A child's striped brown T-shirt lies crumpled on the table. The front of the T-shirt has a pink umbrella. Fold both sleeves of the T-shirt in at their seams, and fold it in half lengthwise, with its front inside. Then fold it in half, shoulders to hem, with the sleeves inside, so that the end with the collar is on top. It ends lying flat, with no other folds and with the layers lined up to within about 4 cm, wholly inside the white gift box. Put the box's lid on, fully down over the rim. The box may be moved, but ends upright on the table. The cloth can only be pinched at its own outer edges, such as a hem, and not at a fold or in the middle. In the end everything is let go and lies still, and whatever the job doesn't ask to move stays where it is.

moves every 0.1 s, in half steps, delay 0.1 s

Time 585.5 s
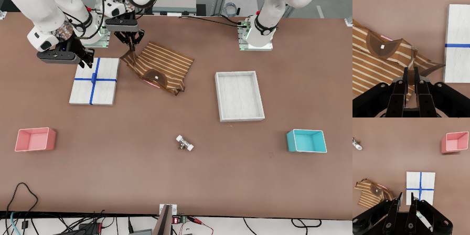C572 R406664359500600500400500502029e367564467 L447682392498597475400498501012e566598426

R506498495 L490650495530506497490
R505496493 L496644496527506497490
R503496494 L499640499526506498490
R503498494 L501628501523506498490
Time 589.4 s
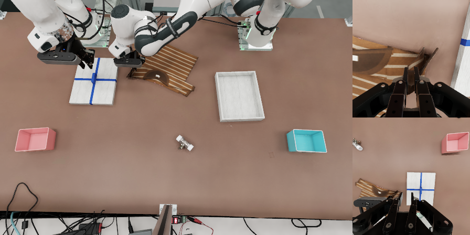C572 R407664358500600500400500502029e367564467 L442716389494600498400494499012e560618416

L507504502
L506504500
L506504500
L506504503
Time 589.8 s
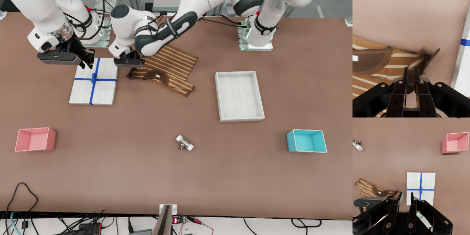C572 R407664358500600500400500502029e367564467 L442716389494600498400494499012e560618416

L506504503
L506504503
L506504500
L506504500
L506504500
L494494508497510503490
L481486518495520507490
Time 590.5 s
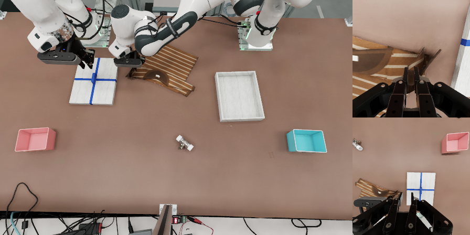C572 R407664358500600500400500502029e367564467 L442716389494600498400494499012e560618416

L467488523492524512490
L455488525489526518490
L448494523486524524490
L444502519482524528490
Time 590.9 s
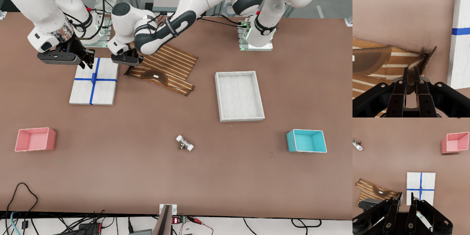C572 R407664358500600500400500502029e367564467 L438716393488599498401488510012e559617417

L449510512480522529490
L454516510479520527490
L463524507481518523490
L471534507481516520490
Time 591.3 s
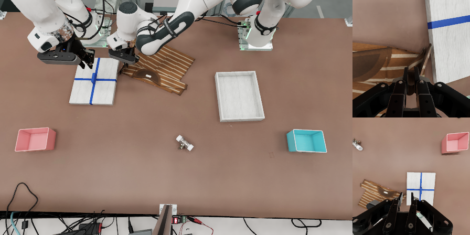C572 R407664358500600500400500502029e367564467 L429718396472596494406474520012e559618418

L479538506485512516490
L483542508487510512490
L488536508490506510490
L493536507491504505490
